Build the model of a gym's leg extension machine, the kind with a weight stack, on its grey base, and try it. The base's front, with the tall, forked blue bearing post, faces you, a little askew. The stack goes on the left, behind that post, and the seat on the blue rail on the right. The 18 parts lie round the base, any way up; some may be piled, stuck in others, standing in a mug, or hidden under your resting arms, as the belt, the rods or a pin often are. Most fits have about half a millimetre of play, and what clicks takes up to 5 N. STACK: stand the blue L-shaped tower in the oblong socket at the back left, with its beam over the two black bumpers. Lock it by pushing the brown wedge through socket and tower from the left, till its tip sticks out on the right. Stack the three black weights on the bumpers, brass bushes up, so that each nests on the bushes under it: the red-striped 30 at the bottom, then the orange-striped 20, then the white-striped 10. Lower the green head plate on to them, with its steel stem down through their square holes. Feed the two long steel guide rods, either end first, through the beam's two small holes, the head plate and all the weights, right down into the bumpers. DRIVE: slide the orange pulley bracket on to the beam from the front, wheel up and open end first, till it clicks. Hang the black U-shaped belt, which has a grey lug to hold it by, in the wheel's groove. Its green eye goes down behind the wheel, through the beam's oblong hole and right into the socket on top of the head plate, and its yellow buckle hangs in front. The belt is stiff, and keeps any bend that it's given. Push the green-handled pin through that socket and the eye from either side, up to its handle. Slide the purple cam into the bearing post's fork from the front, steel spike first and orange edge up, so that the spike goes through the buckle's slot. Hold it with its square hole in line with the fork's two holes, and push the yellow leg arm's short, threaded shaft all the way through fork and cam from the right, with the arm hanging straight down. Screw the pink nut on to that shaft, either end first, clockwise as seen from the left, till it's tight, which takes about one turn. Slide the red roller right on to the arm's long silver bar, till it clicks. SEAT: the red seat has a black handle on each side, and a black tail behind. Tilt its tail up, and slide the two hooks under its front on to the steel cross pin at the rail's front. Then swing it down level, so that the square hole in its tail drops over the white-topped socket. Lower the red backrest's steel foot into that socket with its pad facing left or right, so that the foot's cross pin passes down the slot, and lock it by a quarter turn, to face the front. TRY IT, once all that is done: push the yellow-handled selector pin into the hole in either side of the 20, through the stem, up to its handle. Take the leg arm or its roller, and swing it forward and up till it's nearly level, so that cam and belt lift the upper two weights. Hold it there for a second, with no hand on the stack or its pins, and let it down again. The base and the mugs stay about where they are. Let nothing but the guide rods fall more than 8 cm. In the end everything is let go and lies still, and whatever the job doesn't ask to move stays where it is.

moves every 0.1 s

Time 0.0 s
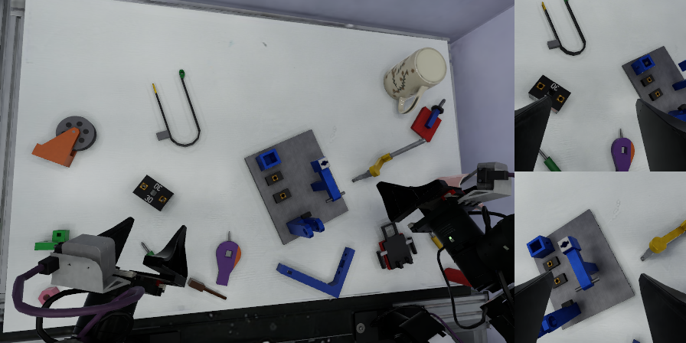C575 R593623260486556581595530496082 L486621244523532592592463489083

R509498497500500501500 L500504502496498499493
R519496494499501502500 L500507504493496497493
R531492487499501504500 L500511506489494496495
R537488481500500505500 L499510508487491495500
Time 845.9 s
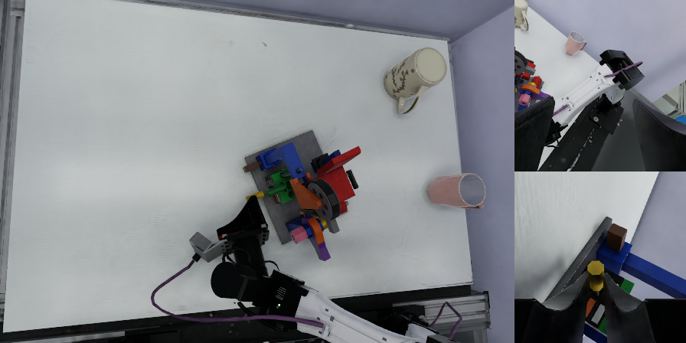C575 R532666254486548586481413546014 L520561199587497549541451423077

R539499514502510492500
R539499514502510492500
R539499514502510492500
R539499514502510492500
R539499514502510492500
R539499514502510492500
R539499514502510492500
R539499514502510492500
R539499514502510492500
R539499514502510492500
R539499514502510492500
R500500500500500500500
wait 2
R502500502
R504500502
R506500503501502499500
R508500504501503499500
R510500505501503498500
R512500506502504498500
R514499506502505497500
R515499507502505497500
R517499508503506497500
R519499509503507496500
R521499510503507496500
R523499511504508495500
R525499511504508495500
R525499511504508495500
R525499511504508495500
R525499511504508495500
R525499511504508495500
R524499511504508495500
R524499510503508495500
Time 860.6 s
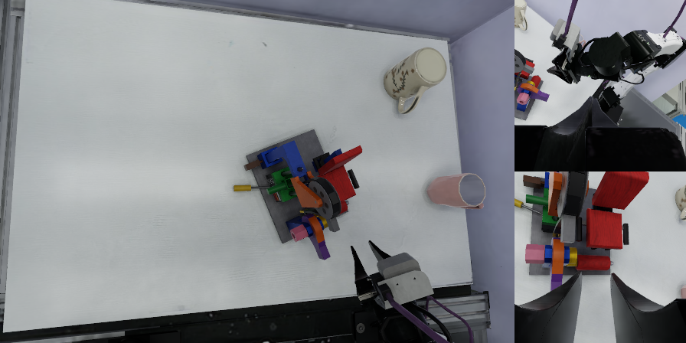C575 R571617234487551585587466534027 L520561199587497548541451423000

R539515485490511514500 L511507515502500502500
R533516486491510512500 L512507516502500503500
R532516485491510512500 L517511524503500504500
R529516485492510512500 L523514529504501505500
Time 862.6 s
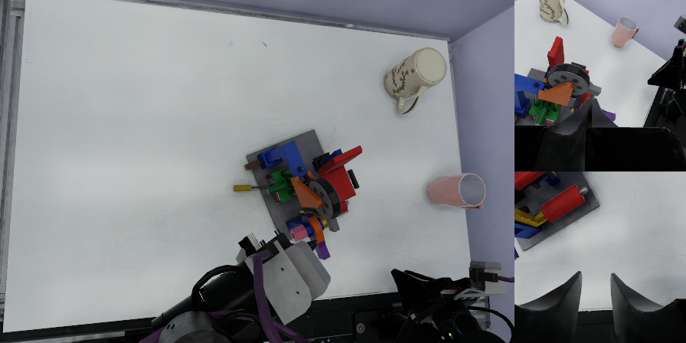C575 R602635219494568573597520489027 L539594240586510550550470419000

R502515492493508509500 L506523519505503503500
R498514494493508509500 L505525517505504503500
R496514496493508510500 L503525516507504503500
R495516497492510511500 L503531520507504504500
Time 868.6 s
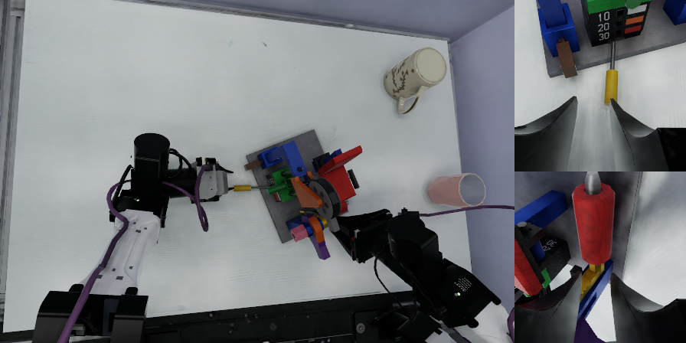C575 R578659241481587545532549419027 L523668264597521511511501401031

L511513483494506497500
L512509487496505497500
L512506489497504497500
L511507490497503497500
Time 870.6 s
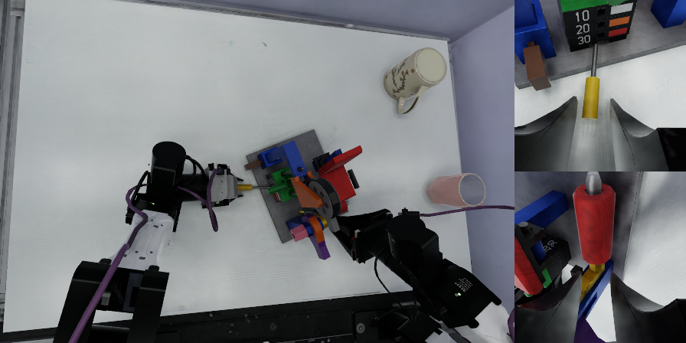C575 R579659241481587546532550419027 L530672261598518506507496400031

L500498501
hold
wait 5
L500499501501500500468
L500499501501500500468
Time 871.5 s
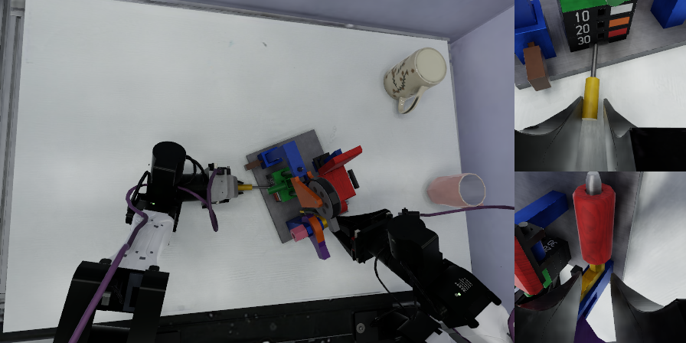C575 R579659241481587546532550419027 L530672261598518506507496400019

L500499501501500500481
L500499501501500500487
L500499501501500500487
L500499501501500500487
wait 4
L495495499
L490491498
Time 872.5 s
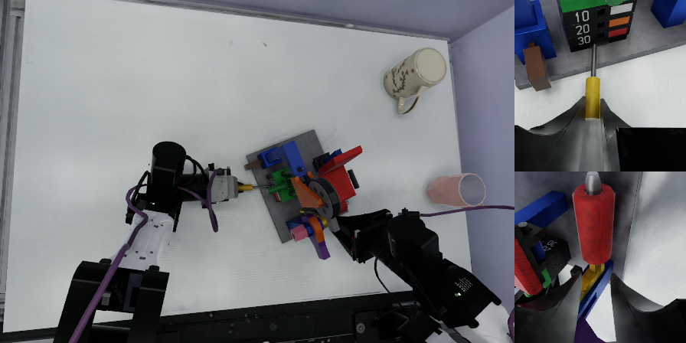C575 R579659241481587546532549419027 L530672261598518506507497400013

L492489493499495501490
L495486489498490502490
L497487486497485503490
L500487490497482504490
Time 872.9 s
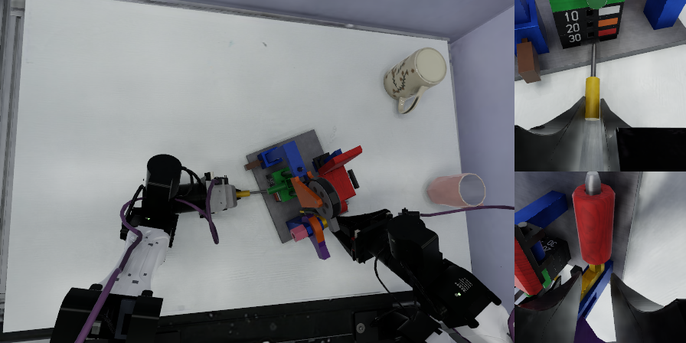C575 R579659241481587546532549419027 L528670256597521513514496401013

L501486494498480504490
L502486495498479504490
L500487497498479503490
L499488499498479503490
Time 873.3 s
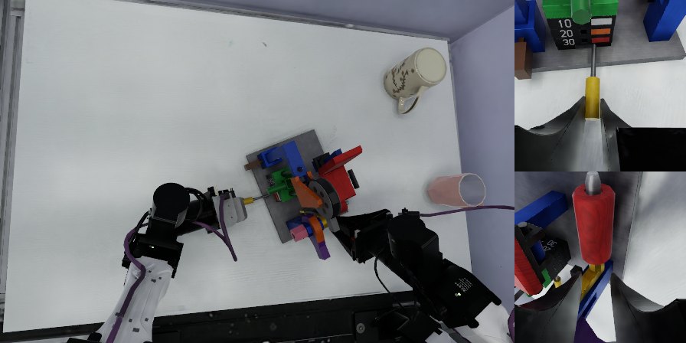C575 R579659241481587546532549419027 L529667252593525526528495404013

L501492504499484502490
L503495507499489501490
L502498509499492500490
L500499507499494500490
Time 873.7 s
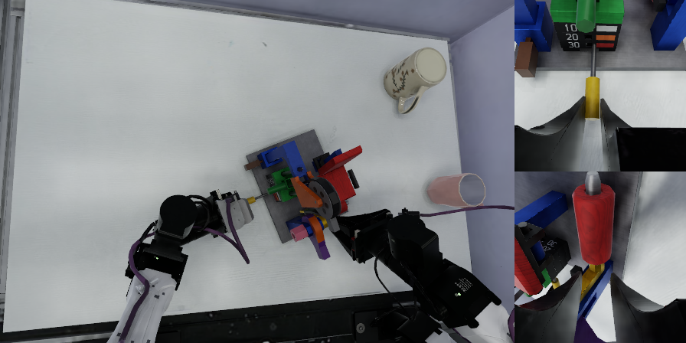C575 R579659241481587546532549419027 L530665252589528535538495408013

L500498506500496499490
L500498504500497499490
L501498504
L501498503
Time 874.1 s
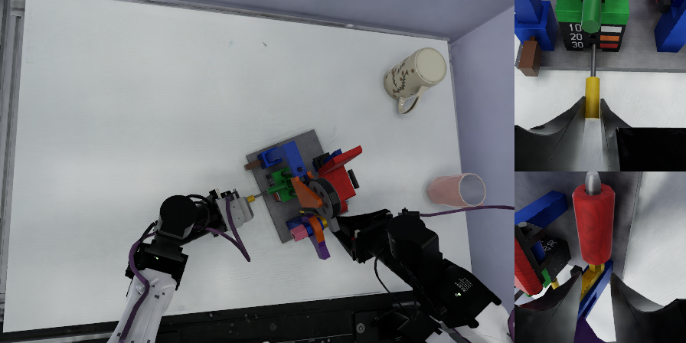C575 R579659241481587546532549419027 L530665253589528536539495408013

L501498503
hold
hold
hold
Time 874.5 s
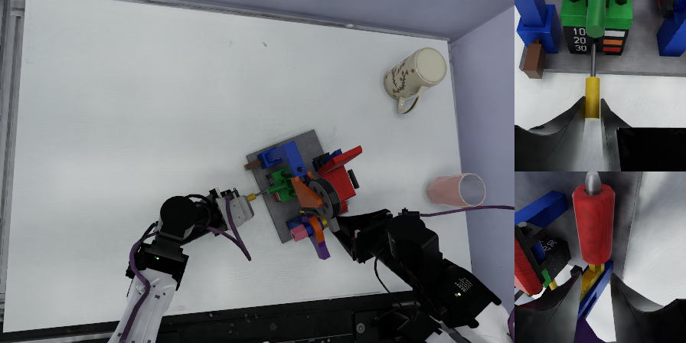C575 R579659241481587546532549419027 L530664254588527538541495409014

hold
L500502499
L500502499
hold
L500502499
L500502499
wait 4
L501500500
L503500500500501501490
L504500500
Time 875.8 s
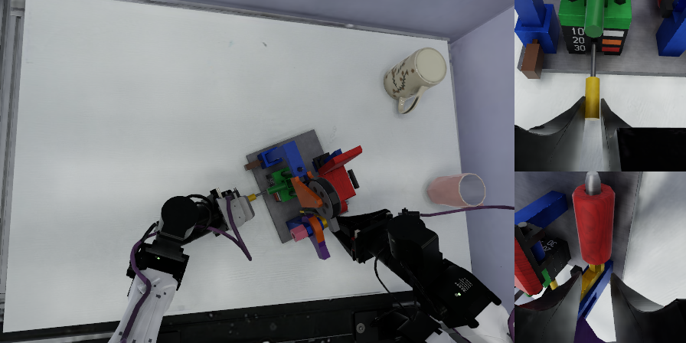C575 R579659241481587546532549419027 L531665253589527538540495409014

L504500501
L504500503
L504500505
L505499506
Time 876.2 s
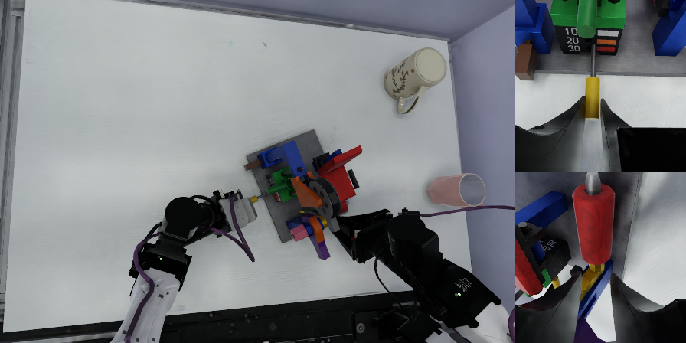C575 R579659241481587546532549419027 L532666253589528537540494408014

L505497508
L505495508
L505494508
L505493508
L505493508
L505492508
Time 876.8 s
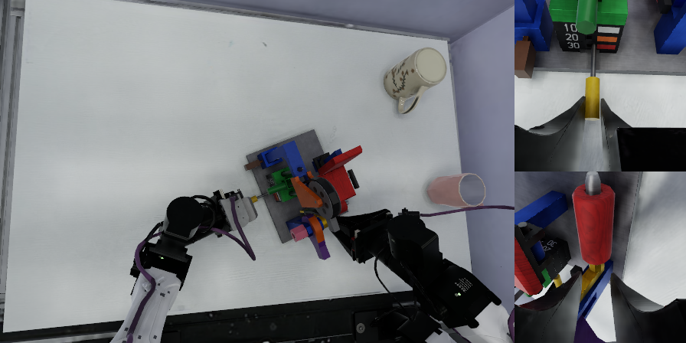C575 R579659241481587546532549419027 L532667253588529537540494409014

L505492508
L504492507
L504492507
L504491507503500499490
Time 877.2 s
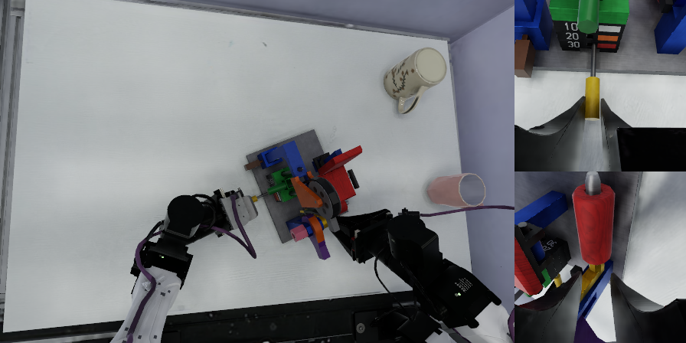C575 R579659241481587546532549419027 L532667253588530537540493409014

L504491507503500499490
L504491507503500499490
L504491507503500499490
L504491507503500499490
L502492506503500499490
L500493505503500498490
L498493504503500498490
L496494503503500498490
L495494503503500498490
L495495501503500498490
L496492502504500498490
L497490503504501498490
L497491503504501498490
L497491503503500498490
L497491503503500498490
L497491503503500498490
L497491503504501498490
L497491503504501498490
L497491503503501498490
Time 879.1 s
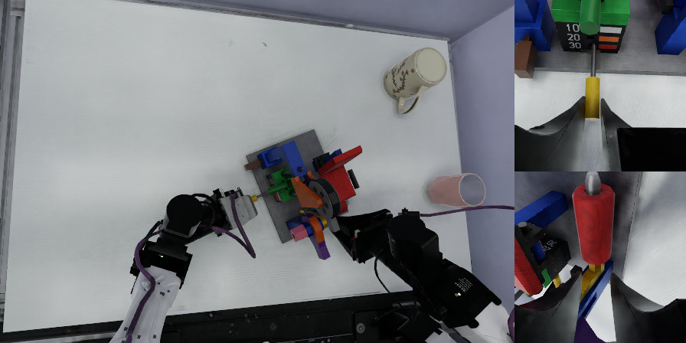C575 R579659241481587546532549419027 L531666253588529537540493409014

L498493502
L499495500
L500496500
L500497500
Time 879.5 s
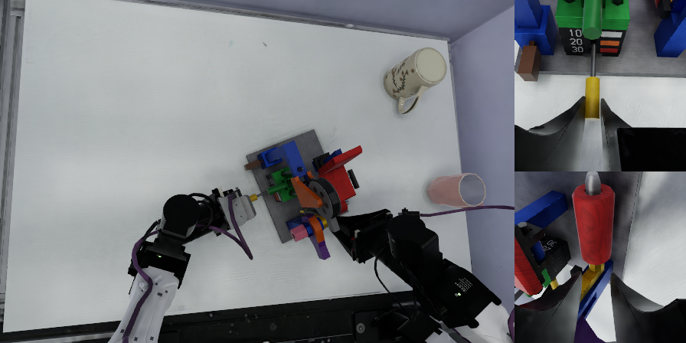C575 R579659241481587546532549419027 L531665253589527536539494408014

hold
hold
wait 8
L501501500
L502501501
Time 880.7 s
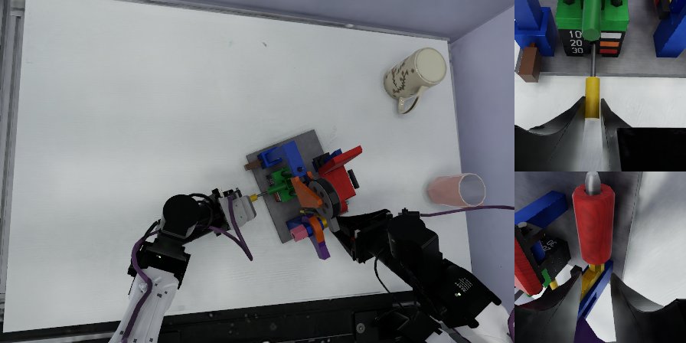C575 R579659241481587546532549419027 L531664253589527536539495408014

L503501502
L505501502
L504502501
L504503500
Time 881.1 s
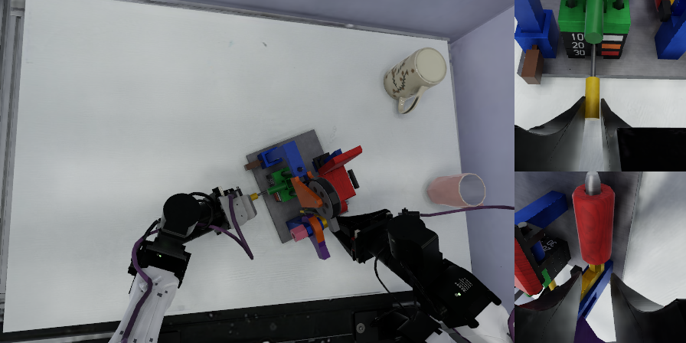C575 R579659241481587546532549419027 L531664254589527537539495408014

L503503500
L503503500
L503503500
L503503500
L503503500
L502502500
L502502500
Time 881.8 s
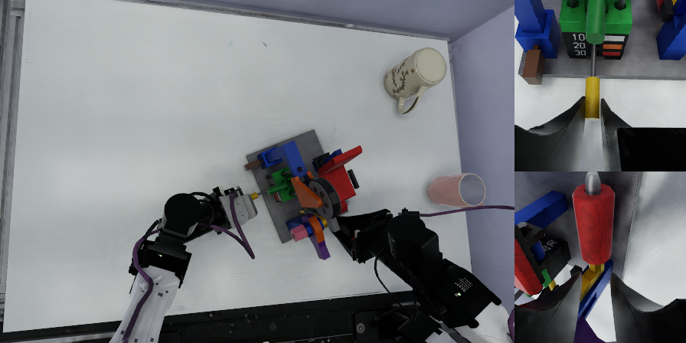C575 R579659241481587546532549419027 L531664254589527537540495408014

L502502500
hold
hold
hold
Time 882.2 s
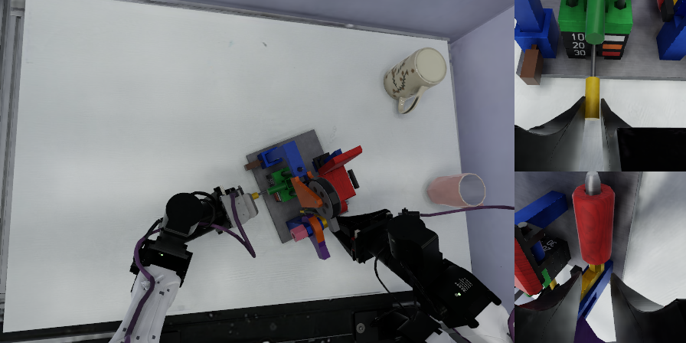C575 R579659241481587546532549419027 L532665254589528537540495408014

hold
L502500500
L505500501
L507500502
L509500503
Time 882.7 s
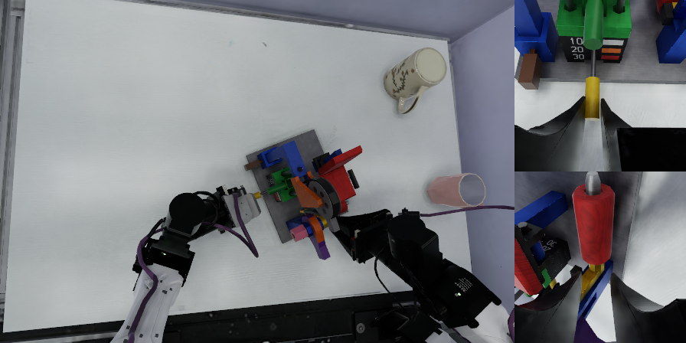C575 R579659241481587546532549419027 L533665255589527537540495408014

L508500504
L508500503
L508500503
L508500503
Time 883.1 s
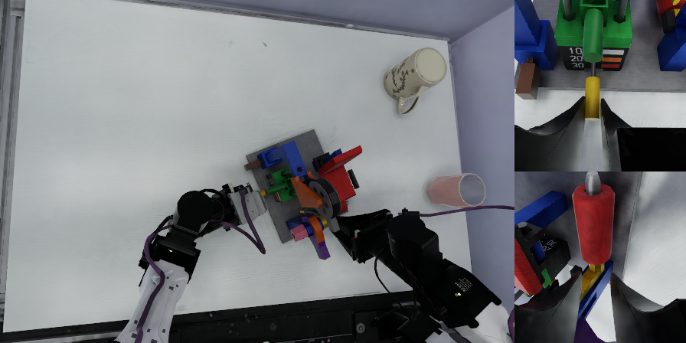C575 R579659241481587546532549419027 L536665256589527537540495408014

L506500502
L503500501
hold
hold
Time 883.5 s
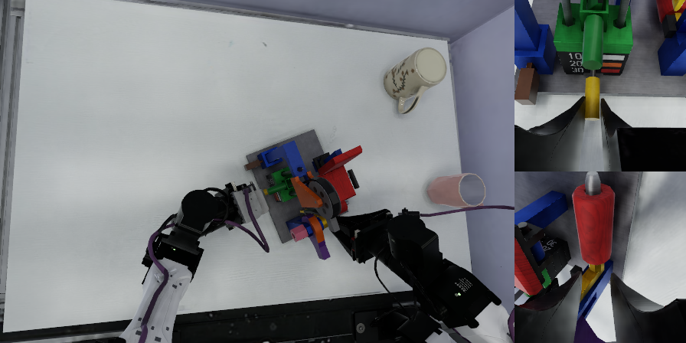C575 R579659241481587546532549419027 L537665256589527537540495408014

hold
L502500501
L505500502
L508500503
L509500504
L508501504
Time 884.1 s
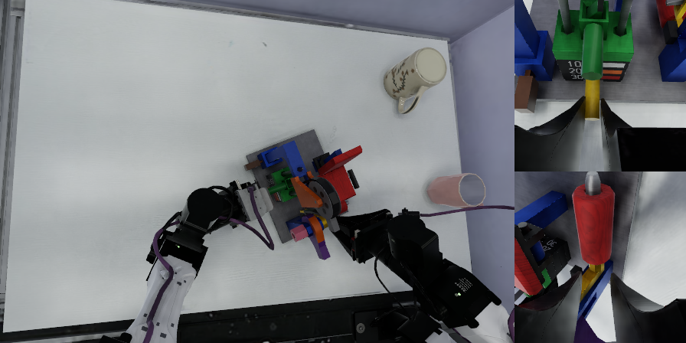C575 R579659241481587546532549419027 L539665257589527537540495408014

L508500503
L506500503
L506500502
L503500502
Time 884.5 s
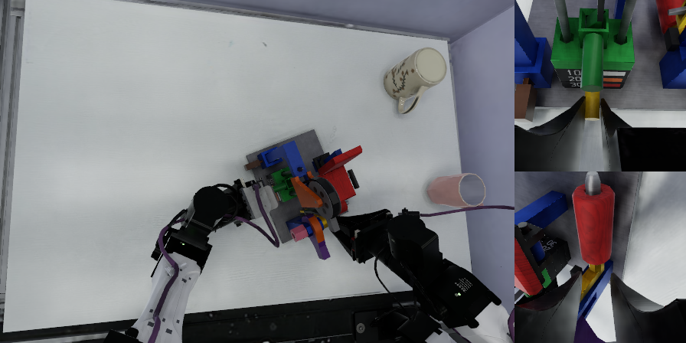C575 R579659241481587546532549419027 L541665258589527537540495408014

L502500501
L502500501
L502500501
L502500501
L502500501
L502500501
L502500501
L502500501
L502500501
L502500501
L502500501
L502500501
L502500501501500500517
L502500501501500500517
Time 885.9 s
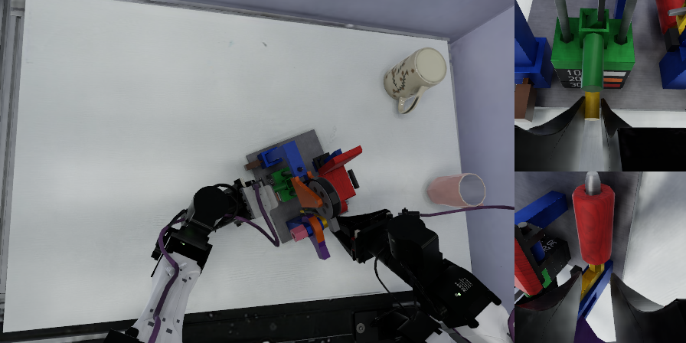C575 R579659241481587546532549419027 L542665258589527537540495408021

L502500501501500500515
hold
L497499500
L497499500
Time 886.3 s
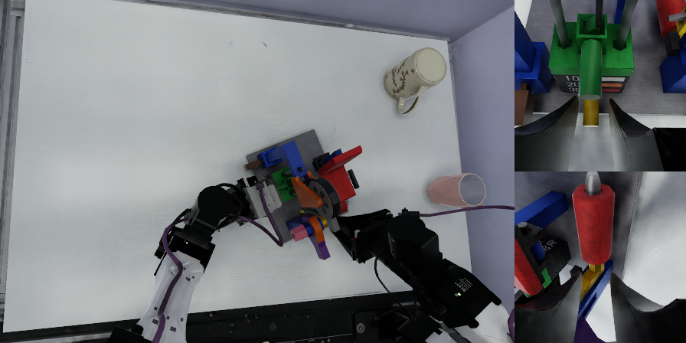C575 R579659241481587546532549419027 L543665259589527537540495408030

L498500499
L498500498
L498501498
L498501498
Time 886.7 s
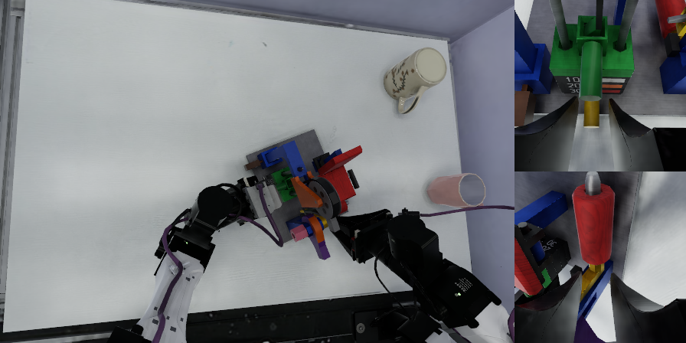C575 R579659241481587546532549419027 L543664259589527537540496408030

L498501498
L493502496
L487502495
L483501493
L483497494500500500500
L487493494
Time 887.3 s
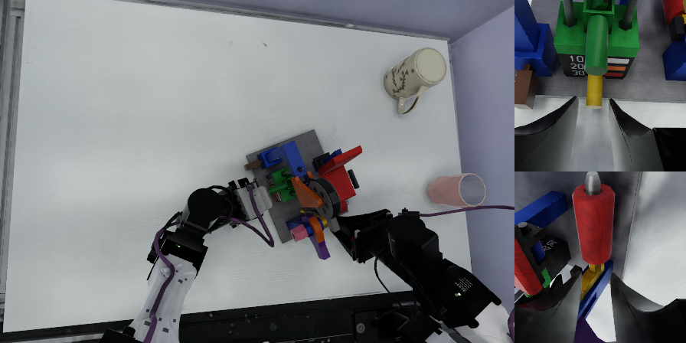C575 R579659241481587546532549419027 L538666257588528538542494409030

L491493494
L491496493
L490498492
L489498492
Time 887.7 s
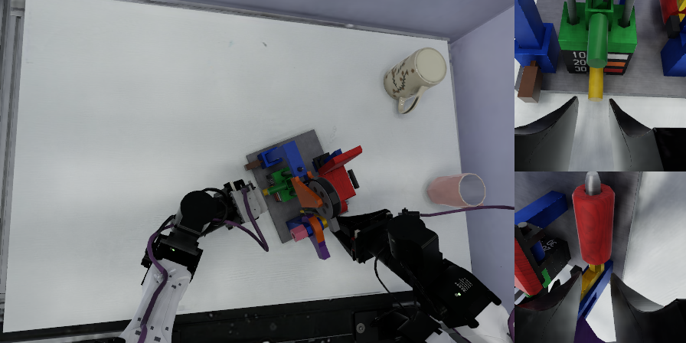C575 R579659241481587546532549419027 L536664257588527539542495409030

L490498493
L493499494
L496502494
L497503493498502501500
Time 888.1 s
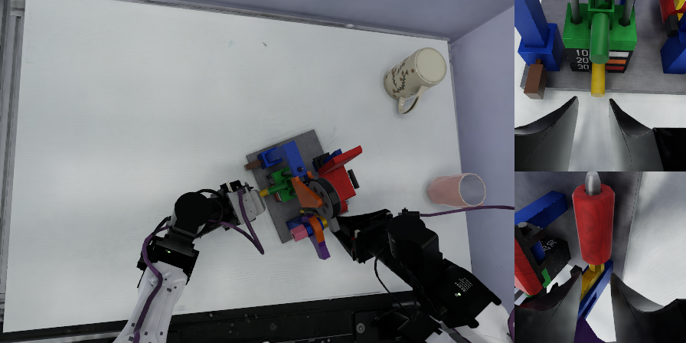C575 R579659241481587546532549419027 L535663257588526539541496409030

L497503493498502501500
L497503494
L498501497
hold
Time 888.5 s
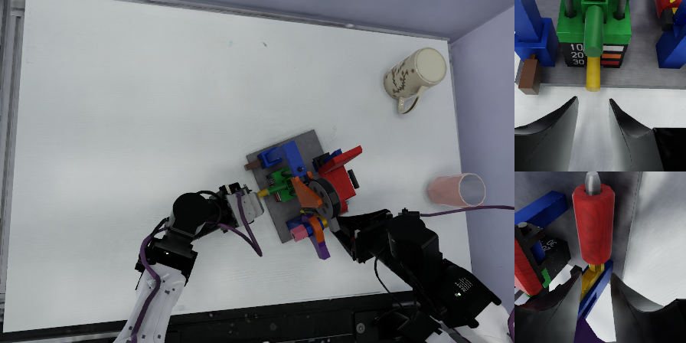C575 R579659241481587546532549419027 L534664255589527537540495408030

hold
hold
hold
hold
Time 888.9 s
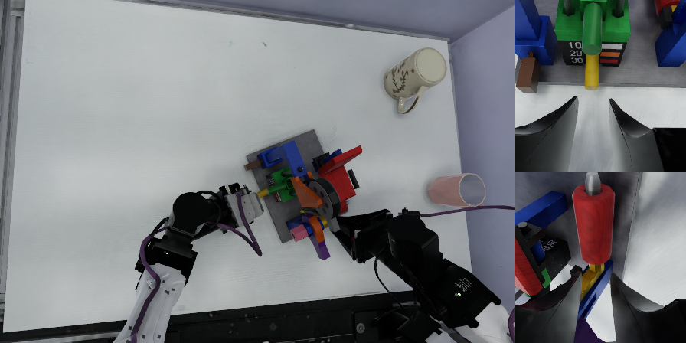C575 R579659241481587546532549419027 L534664255589528537540494408030

L497500508501499499470
L494502515502499499470
L491503522504499498482
L491504528505499498500
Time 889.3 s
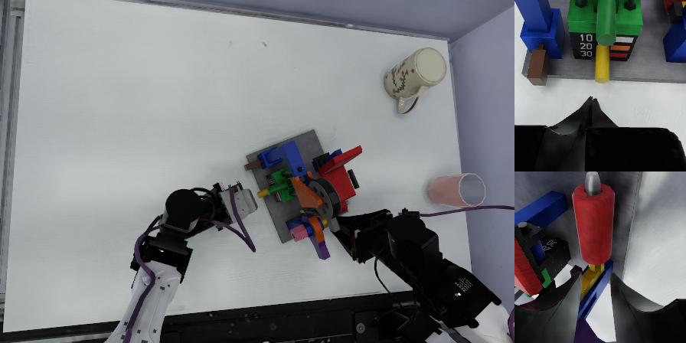C575 R579659241481587546532549419027 L531666257588528538542494409000

L493502532507500498500
L495497535510500497500
L496495535511500497500
L496497532510500497500
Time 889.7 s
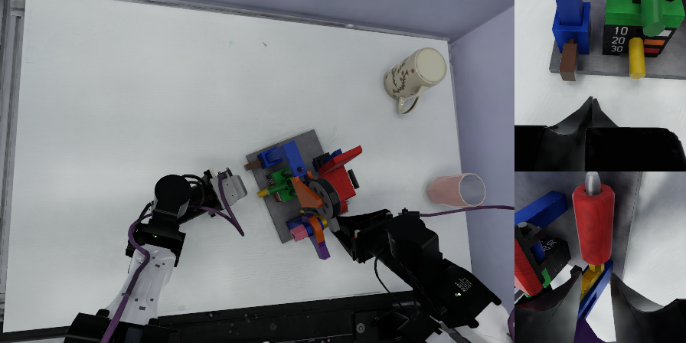C575 R579659241481587546532549419027 L528667264588526541543496410000

L498497526508501497500
L504495522507501498500
L509494519507502498500
L511494516506502498500
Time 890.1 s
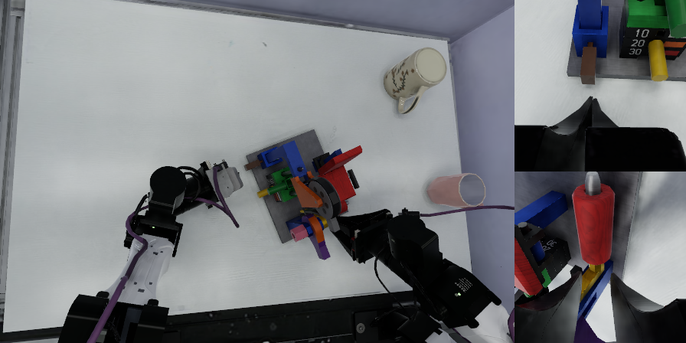C575 R579659241481587546532549419027 L526668269588523542543499410000

L512496513505501498500
L513498511504501499500
L514497510503501499500
L515497511503501499500
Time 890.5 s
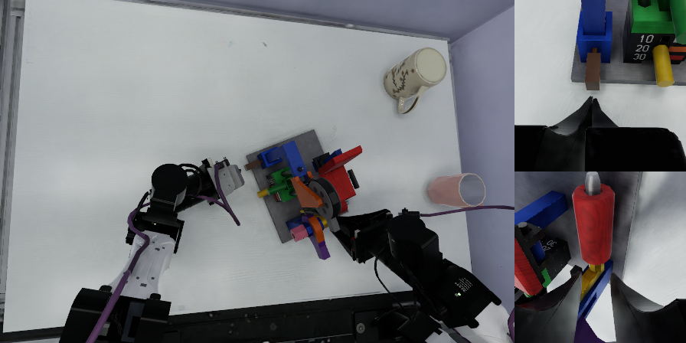C575 R579659241481587546532549419027 L527667270588522542543501410000

L515497510503501499500
L514498510503501499500
L512498509
L510498509
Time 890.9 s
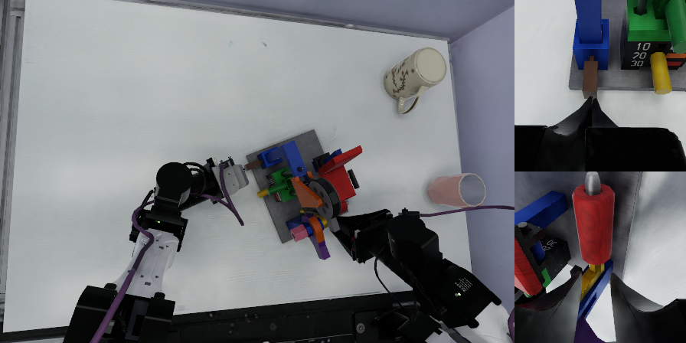C575 R579659241481587546532549419027 L529667271589521541541501409000

L509498509
L508498509
L508498509
L508498510
L507499508
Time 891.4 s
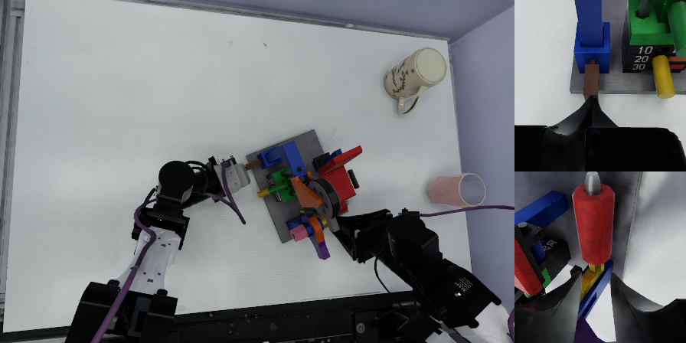C575 R579659241481587546532549419027 L530667271589521540541502409000

L505498506
L505497505
L505496504
L504496504
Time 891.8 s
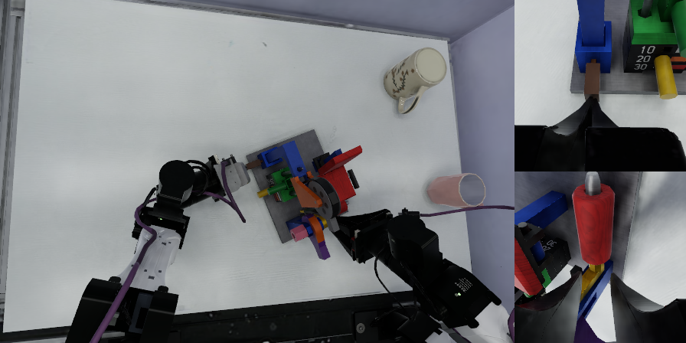C575 R579659241481587546532549419027 L530667272589521541541501409000

L504496504
L504496504
L504496504
L504496504
L504496504
L504496504
R499500500500500500525 L493498499501500500500
R498500500500499500525 L482500494500499500500
R498500500500499500519 L476487491499496499500
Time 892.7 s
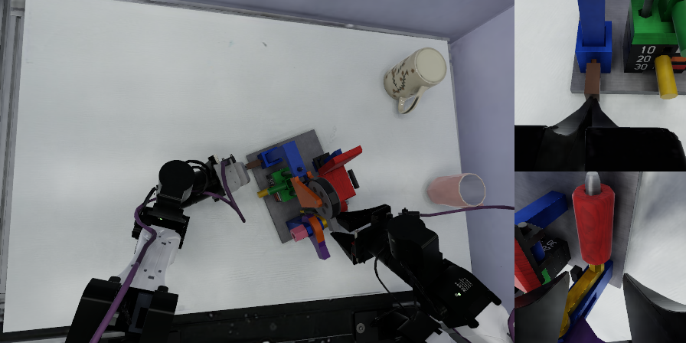C575 R579659241481587546532549419051 L529667272589521541542501409000

L472474487497493498500
L477474486498495498500
L480467485496493496500
L481473481492491496500
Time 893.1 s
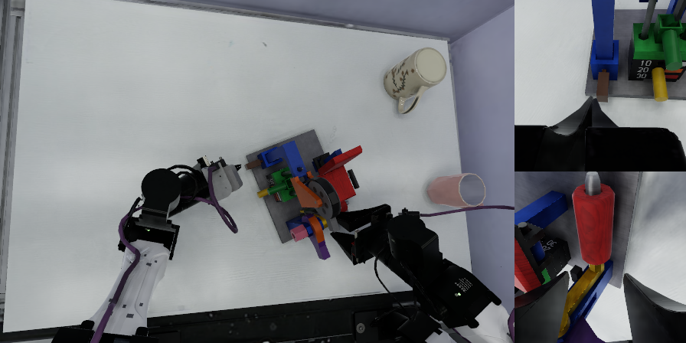C575 R579659241481587546532549419052 L525657271587516546546505411000

L478476477487489496500
R499503503 L475471475488487495500
R498507505 L474471475488486493500
R497509507 L473479473486485493500
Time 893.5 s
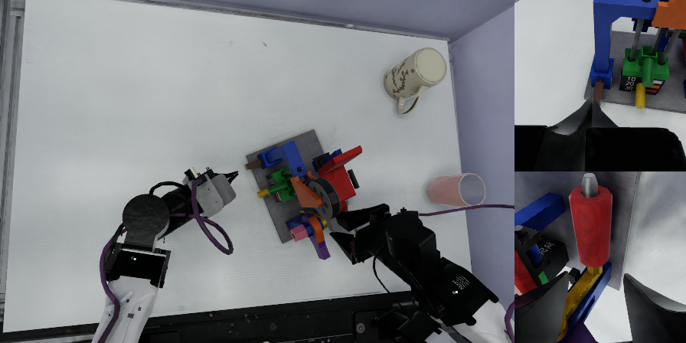C575 R579661241482588545532548418052 L521641265583511554555499416000

R496509508 L473485470484485492500
R496510509 L473487469484484491500
R496510508502498500500 L473490468484484491500
R497511507 L472493467484483489500
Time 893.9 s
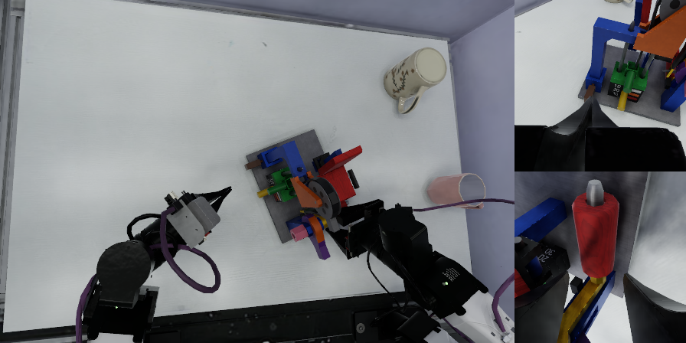C575 R577663243482587545532548419052 L515629257577505564564491423000

R498511505 L472499468484484489500
R499510504 L474506470483485489500
R500507503 L480515480484488492500
R500506503 L483520483484490493500
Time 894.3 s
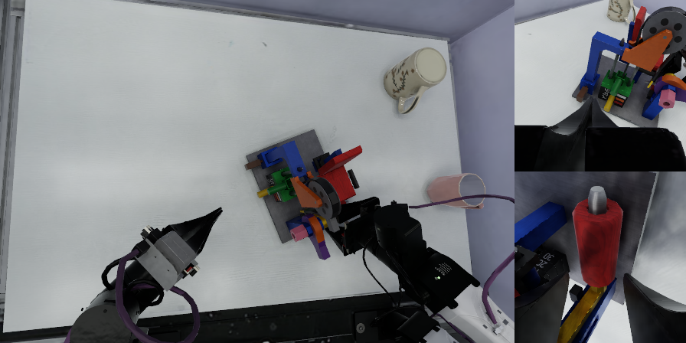C575 R577665245482587545533549419052 L510621248570499571570481431000

R500506502 L483525485485490494500
R500507501 L483524484486490494500
R500507501 L484519485489491494500
R501507500 L486519489489492495500
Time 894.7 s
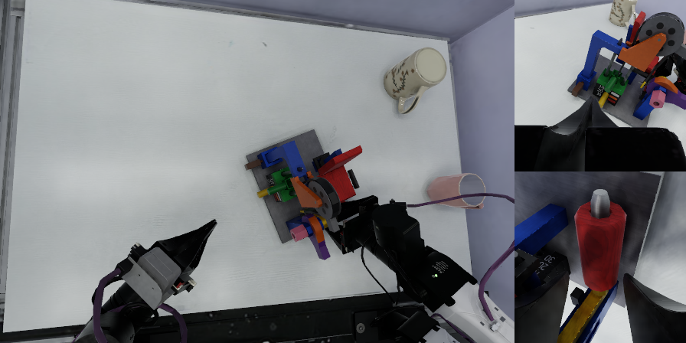C575 R576666245481587546533549419052 L508620244566497575572474436000

R501506500 L487523493489493496500
R501505500 L488525494489493496500
R501505499 L488525493489493496500
R501504499 L488523492490493496500
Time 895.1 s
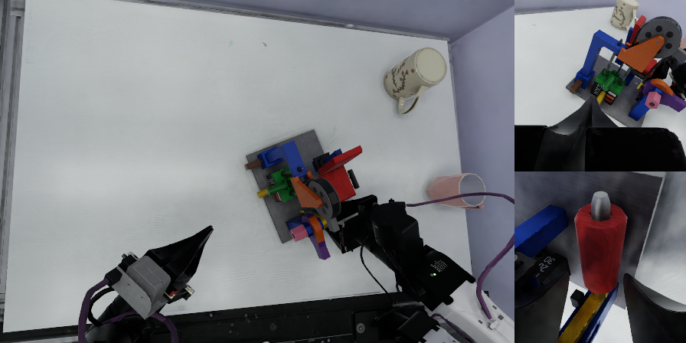C575 R576666246481587546533549420052 L506620241563496578573469439000

R501504499 L488521493491494497500
R501503499 L490523497491495498500
R501502499 L491525500491496499500
L493527501491496500500
